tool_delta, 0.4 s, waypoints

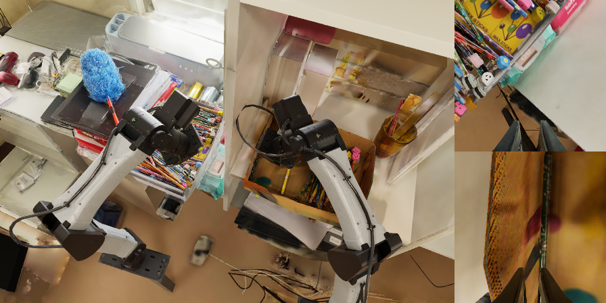R 115 685 406, -32 88 36, 85 43 -30, 12. L -80 674 404, 28 90 34, 85 -40 35, 15. Camera 962, 2 86 51, 100 -2 0

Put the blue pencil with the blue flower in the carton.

R495506509494496501499 L556507571521498429501
